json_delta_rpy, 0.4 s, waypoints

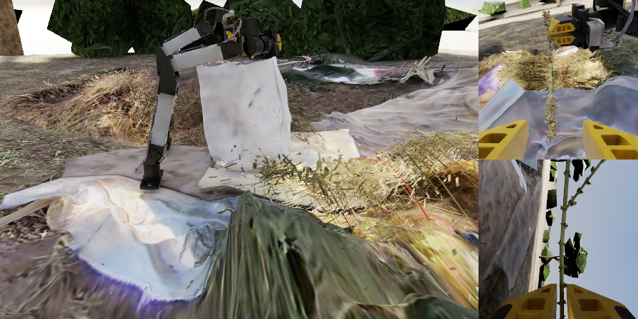R 478 -166 521, 62 78 4, -14 6 99, 5. L 353 78 521, 42 -90 -12, -90 -40 -18, 38. Camera 210 -1986 628, 7 95 -29, 100 -7 1

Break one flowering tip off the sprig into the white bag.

{"right": {"position": {"x": -0.1, "y": 0.0, "z": 0.1}, "rotation": {"roll": 0.0, "pitch": 0.1, "yaw": 0.0}, "grip": 0.00}, "left": {"position": {"x": 26.9, "y": -31.5, "z": -15.7}, "rotation": {"roll": -0.1, "pitch": 3.1, "yaw": 0.9}}}
